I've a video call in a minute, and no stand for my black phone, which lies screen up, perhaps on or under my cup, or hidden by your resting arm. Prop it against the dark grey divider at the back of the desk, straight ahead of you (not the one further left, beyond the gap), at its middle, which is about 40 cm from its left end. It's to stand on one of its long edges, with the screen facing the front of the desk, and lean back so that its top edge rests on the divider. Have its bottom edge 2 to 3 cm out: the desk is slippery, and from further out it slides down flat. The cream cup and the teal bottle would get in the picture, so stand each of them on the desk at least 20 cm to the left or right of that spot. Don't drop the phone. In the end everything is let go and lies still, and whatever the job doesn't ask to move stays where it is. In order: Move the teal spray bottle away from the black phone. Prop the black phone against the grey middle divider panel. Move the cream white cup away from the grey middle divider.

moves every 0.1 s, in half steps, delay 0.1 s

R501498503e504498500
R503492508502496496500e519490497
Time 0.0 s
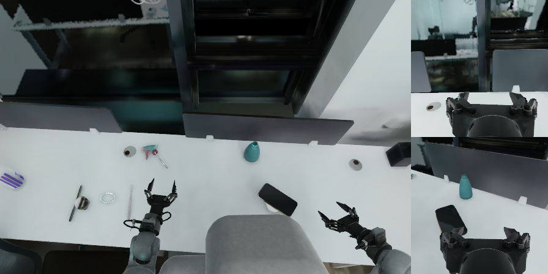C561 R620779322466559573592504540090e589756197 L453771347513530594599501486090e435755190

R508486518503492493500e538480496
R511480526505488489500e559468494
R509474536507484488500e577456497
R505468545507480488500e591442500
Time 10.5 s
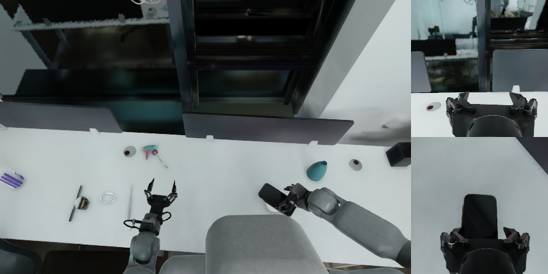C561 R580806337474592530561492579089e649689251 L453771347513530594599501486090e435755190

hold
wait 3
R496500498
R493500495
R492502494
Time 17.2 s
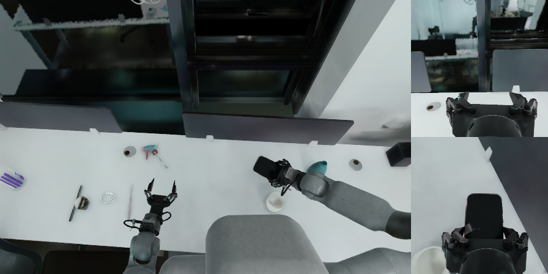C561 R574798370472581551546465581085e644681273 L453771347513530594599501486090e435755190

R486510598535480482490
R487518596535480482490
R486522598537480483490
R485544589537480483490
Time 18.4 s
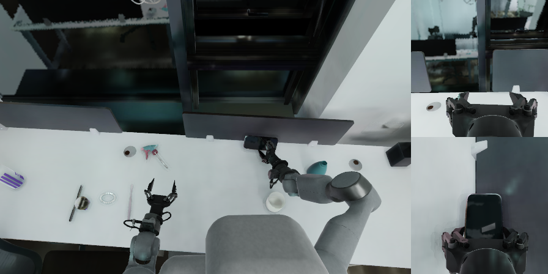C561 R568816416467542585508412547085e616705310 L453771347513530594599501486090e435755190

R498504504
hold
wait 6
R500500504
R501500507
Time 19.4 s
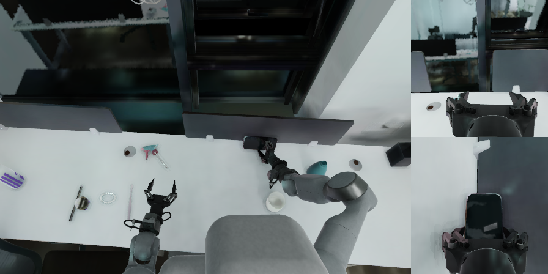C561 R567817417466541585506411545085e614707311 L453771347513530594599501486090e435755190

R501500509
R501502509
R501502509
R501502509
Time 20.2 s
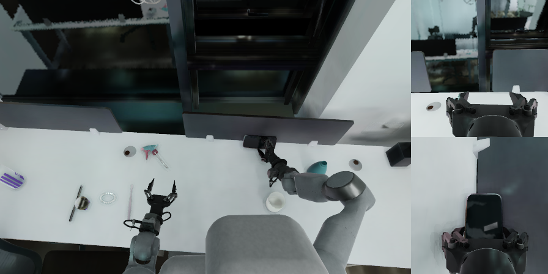C561 R567818419466541585506411545085e613708311 L453771347513530594599501486090e435755190

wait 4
R501502498
R503504499
R503506499
R503510499
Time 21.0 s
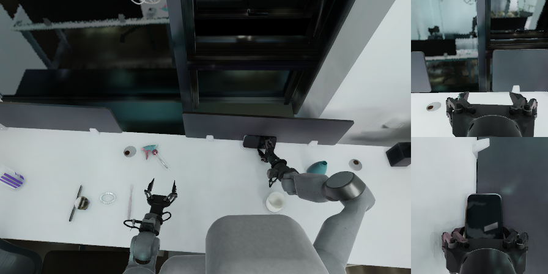C561 R567818419466540585506411545085e613708311 L453771347513530594599501486090e435755190

R503512499
R500500500
R500500500500500500490
hold
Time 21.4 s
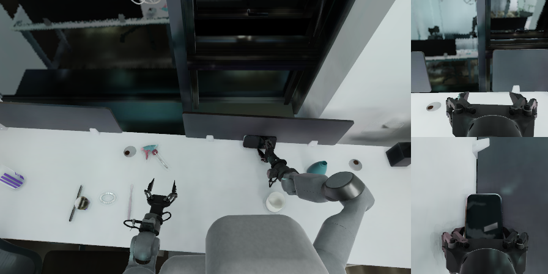C561 R567818419466540585506411545085e613709312 L453771347513530594599501486090e435755190

hold
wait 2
R503502499
R503504499499500497490
R503504499499500497514
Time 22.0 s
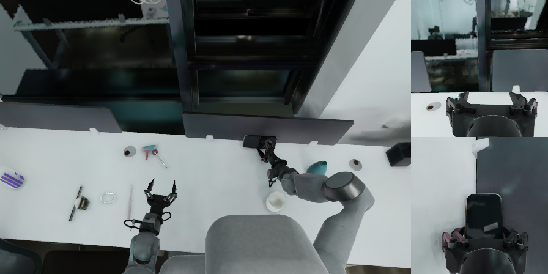C561 R567818419466540585507411544085e613709311 L453771347513530594599501486090e435755190

R503502499498500499505
hold
hold
R502504496
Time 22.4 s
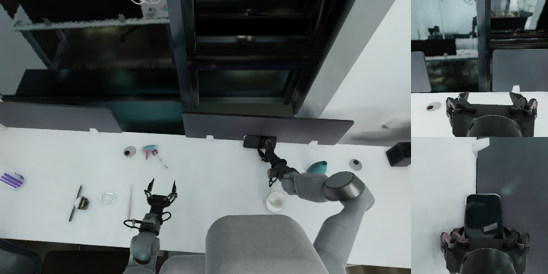C561 R567818419466540585506411545089e613709311 L453771347513530594599501486090e435755190

R501502498
hold
R500502494504500500500
R499500491510500497500
R499504487507500499500
R495504487
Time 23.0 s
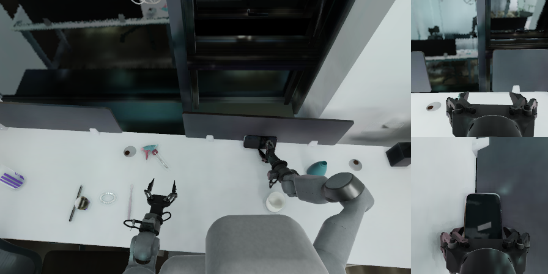C561 R568817418467538587506409542089e613710311 L453771347513530594599501486090e435755190

R493502486
R496502488
R499502487
R498502488
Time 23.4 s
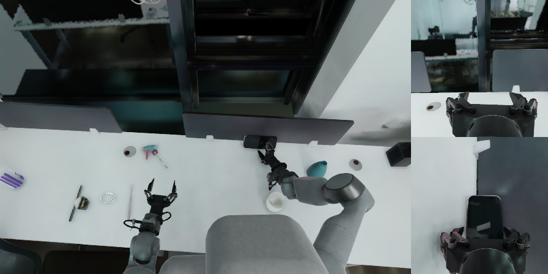C561 R567818416467537587506409541089e614710311 L453771347513530594599501486090e435755190

R499502493
R499502497
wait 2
R499490497503490503500
R497480497506482507500
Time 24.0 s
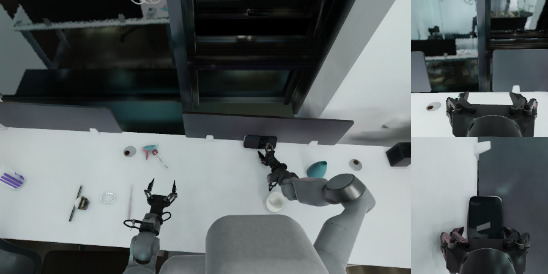C561 R566817415465536586506409541089e614710310 L453771347513530594599501486090e435755190

R510472506514482503500
R511472511518482503500
R508488512514490502500
R505502515507498499500
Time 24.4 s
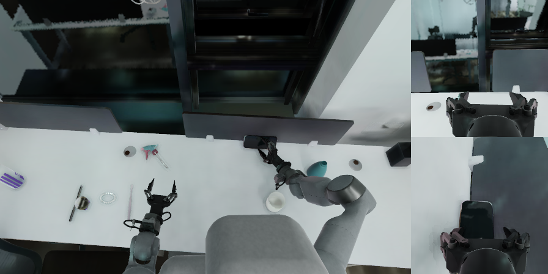C561 R567812416453527584505406533089e615711310 L453771347513530594599501486090e435755190

R495504513504500500500
R495500513
R496500509504500502500
R499500513
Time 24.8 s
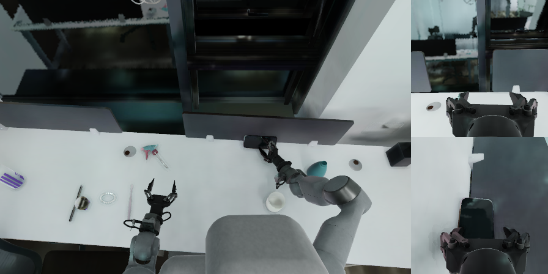C561 R567813417453525584504405530089e613714310 L453771347513530594599501486090e435755190

R499500513
R499500513
R499500508
R498498506
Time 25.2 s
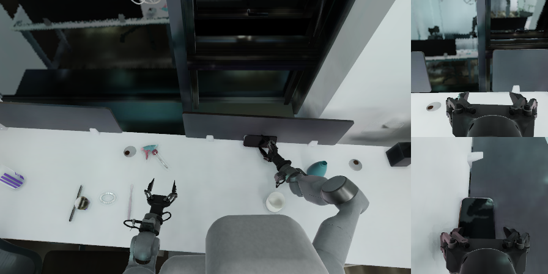C561 R567813419452524585504405529089e612715310 L453771347513530594599501486090e435755190

R498498504
R498498504
R498498504
R498498504
R498498504
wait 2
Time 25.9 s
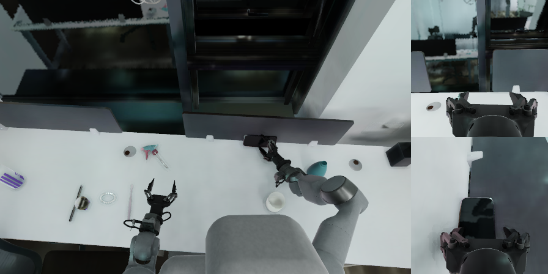C561 R567813420453524585504404529089e611715310 L453771347513530594599501486090e435755190

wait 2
R503494493496500500500
R507488483488502502500
R517470464477506504500
R525458450467508506500
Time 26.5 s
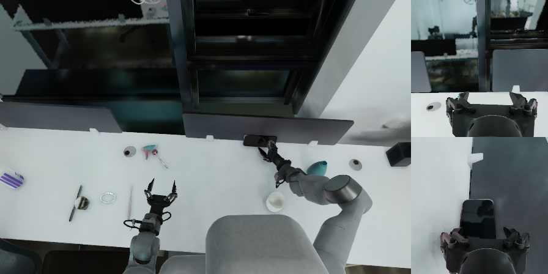C561 R566813418453527584505406533089e613713310 L453771347513530594599501486090e435755190

R528450438463510506500
R531450430463510506500
R525458419462510508500
R526466416462510508500
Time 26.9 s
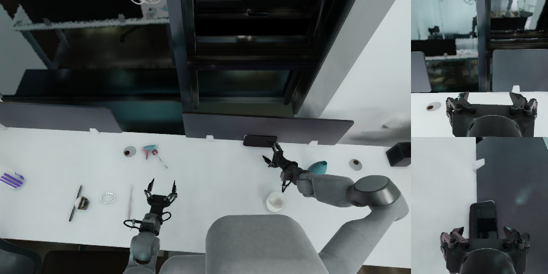C561 R571808403456550575511421560089e628692301 L453771347513530594599501486090e435755190

R521470411462510508500
R521472411462512508500
R518472410462510508500
R517474412462510508500
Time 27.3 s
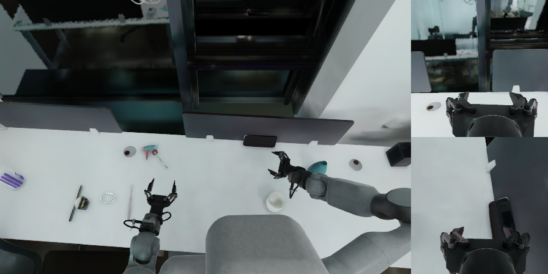C561 R575806386458567562517439577089e637682288 L453771347513530594599501486090e435755190

R519476413462510508500
R518480410464510509500
R519486406464512509500
R517494401462512508500
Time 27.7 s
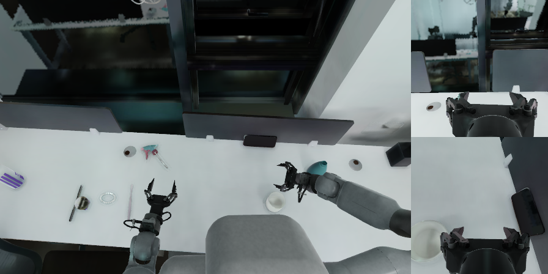C561 R579804365458580542524465591089e644678272 L453771347513530594599501486090e435755190

R515500407465510507500e517520431
R514504413468508509500
R513506427475508507500
R511508442481506505500
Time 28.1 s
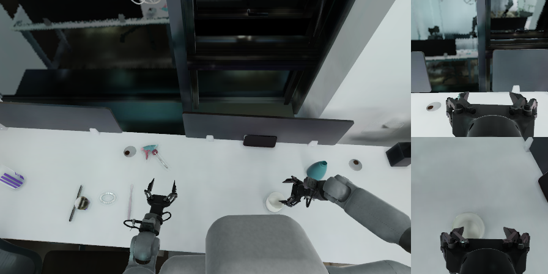C561 R582805344457588521531492595089e648682259 L453771347513530594599501486090e435755190

R503504462488504504500
R503504477492502503500
R500500489
hold
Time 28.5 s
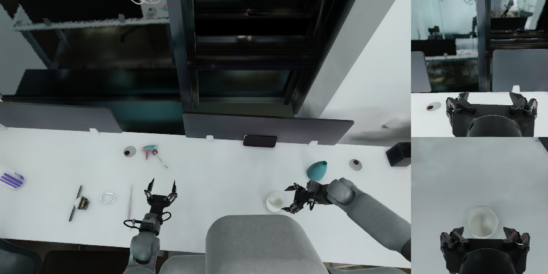C561 R584807335455588513534503594089e649687252 L453771347513530594599501486090e435755190

hold
hold
hold
R493516501
R486530503
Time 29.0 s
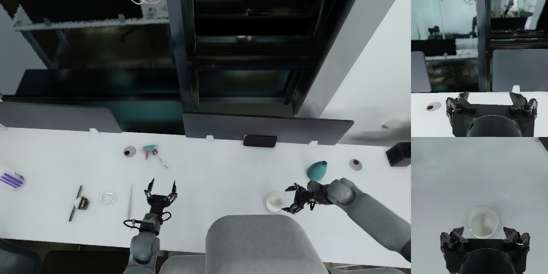C561 R584807335454588514535503594089e648686253 L453771347513530594599501486090e435755190

R480552496
R476560496
R477560493495498496500
R486558486495498496500
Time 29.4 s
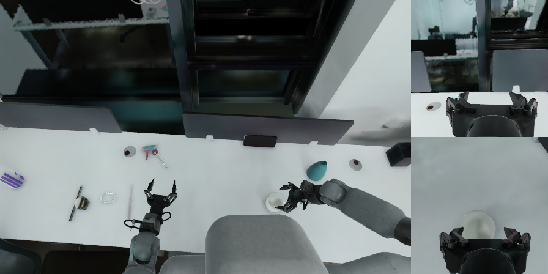C561 R579814338454588515535502593090e645679268 L453771347513530594599501486090e435755190

R483538493
R492520494498498499472
R495508496498500499472
R496502498498500499480
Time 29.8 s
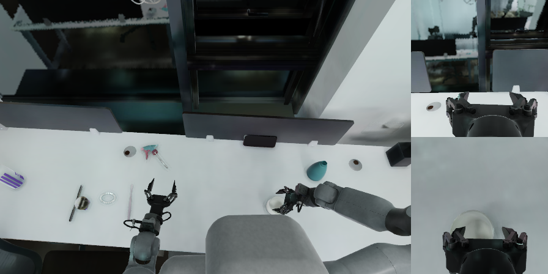C561 R577821336455588514534503594083e643679276 L453771347513530594599501486090e435755190

R496502498500500500495
hold
hold
hold
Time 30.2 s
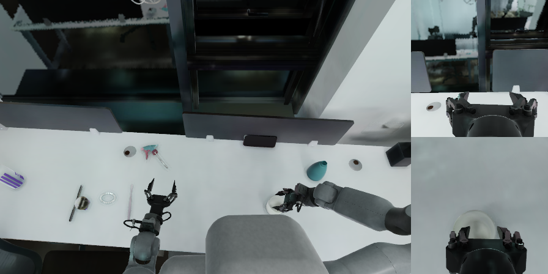C561 R577821337455588514535503594063e642679276 L453771347513530594599501486090e435755190

R499474497
R498450499
R497458507
R498480510
hold
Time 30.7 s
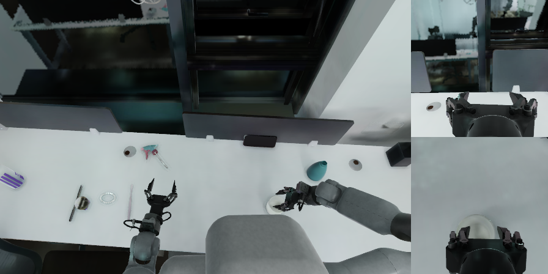C561 R577815336455588514535503594063e644678271 L453771347513530594599501486090e435755190

hold
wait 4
R500490500
R503478499
R506470496499500502513
